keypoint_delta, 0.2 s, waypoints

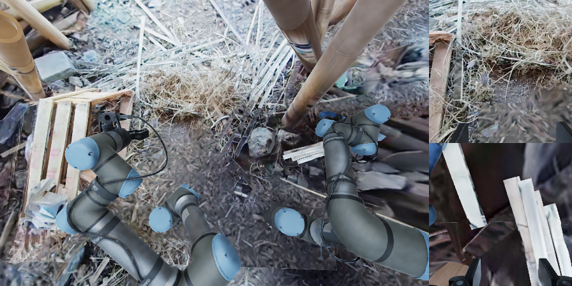R 603 974 300, 0 100 5, 2 5 -100, 62. L -354 699 236, -1 86 51, 100 1 0, 87. Camera 1141, -4 97 25, 100 4 0

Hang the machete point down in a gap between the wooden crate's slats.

R557492546512496510483502504
